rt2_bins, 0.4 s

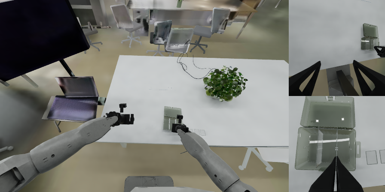R 509 -218 53, 48 -8 -87, -16 -99 0, 1. L 505 173 213, 40 -27 -88, -12 -96 25, 89. Base. Camera 159 59 956, 60 -1 -80, 0 -100 1

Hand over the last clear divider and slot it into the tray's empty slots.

0 127 128 120 128 128 128 255 128 128 128 128 128 128 2 128 128 128
